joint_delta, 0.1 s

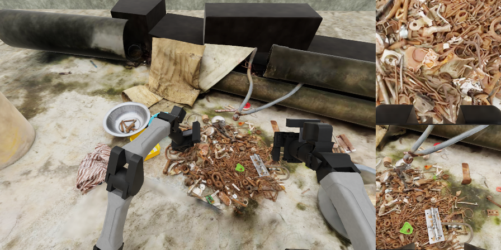R joints 0 72 71 -41 0 0, 338 -304 231, 74 1 -67, 1 -100 0, 74. L joints -23 132 117 -60 23 65, 446 85 76, 8 -46 -89, -100 0 -9, 15. Camera -51 34 848, 64 3 -76, 3 -100 -1

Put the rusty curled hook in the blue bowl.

L493504473495500513501
